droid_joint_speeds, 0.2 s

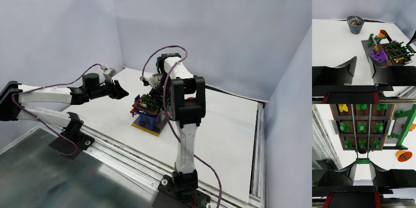R joints 36 106 103 -78 -12 -52, 282 -86 169, -1 25 -97, 100 -1 -1, 44. L joints -26 45 19 16 -6 -13, 287 176 168, 93 -33 -18, -29 -93 21, 44. Camera -290 -340 692, 68 37 -63, 47 -88 -1

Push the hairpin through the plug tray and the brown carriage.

[0.04, 0.04, 0.05, 0.00, 0.01, 0.05, 1.00, 0.00, 0.00, 0.00, 0.00, 0.00, 0.00, 0.50]
